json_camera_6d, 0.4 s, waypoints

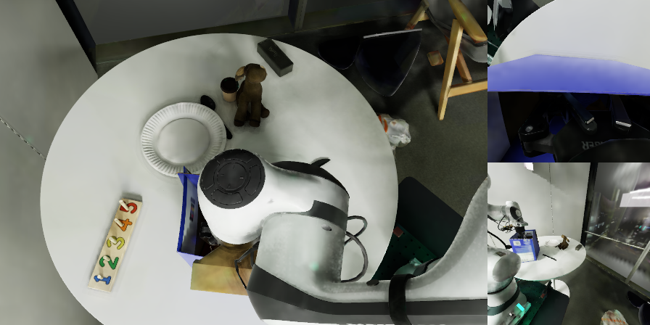R -2 160 672, 3 42 91, -99 -9 8, 58. Camera 805, 1 -45 -89
{"arm": {"position": [-0.002, 0.160, 0.672], "rotation": [-0.117, 0.901, -0.417, -0.993, -0.094, 0.077], "gripper": 0.058}}

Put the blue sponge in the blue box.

{"arm": {"position": [0.002, 0.159, 0.675], "rotation": [-0.131, 0.907, -0.400, -0.991, -0.107, 0.082], "gripper": 0.018}}
